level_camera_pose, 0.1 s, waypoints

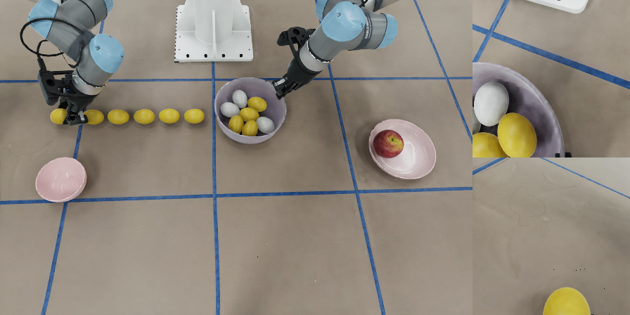R -465 771 482, -64 76 -8, -41 -25 88, 43. L 167 734 548, -26 96 10, 87 19 45, 6. Camera 802, 4 91 42, 100 -5 0
R384693370436576492459475588043 L542683387474596510587519545006

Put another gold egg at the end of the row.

R384692370435576492459474588065 L542683387474596510588519544000
